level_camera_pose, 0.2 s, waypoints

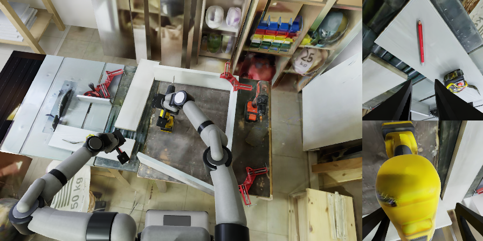R -63 990 549, -17 92 34, -95 -25 20, 81. L -300 1051 381, -16 96 23, -80 1 -60, 28. Camera 1172, 1 90 43, 100 -2 0
R484747387483592534405475520081 L425763345484596523420501440028

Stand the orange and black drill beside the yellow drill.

R485746388484592534405476520082 L425763345484596524420501440029
